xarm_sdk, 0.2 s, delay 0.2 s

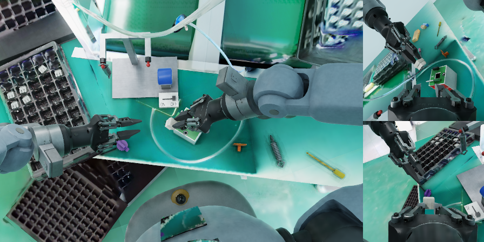R 317 -56 200, 14 69 -71, 78 -52 -35, 17. L 342 35 196, -4 -88 -48, -60 41 -69, 29. Camera 154 -17 1129, 17 -6 -98, -33 -94 0
right.set_servo_cartesian([316.8, -56.5, 200.0, -153.9, -37.8, 39.9])
right.set_gripper_position(140)
left.set_servo_cartesian([341.5, 35.1, 196.5, -124.7, -32.7, -162.3])
left.set_gripper_position(237)

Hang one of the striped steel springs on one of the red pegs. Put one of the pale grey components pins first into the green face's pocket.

right.set_servo_cartesian([317.7, -72.6, 176.3, -164.2, -23.0, 42.4])
right.set_gripper_position(21)
left.set_servo_cartesian([359.9, 21.2, 170.4, -141.9, -39.9, -154.3])
left.set_gripper_position(239)
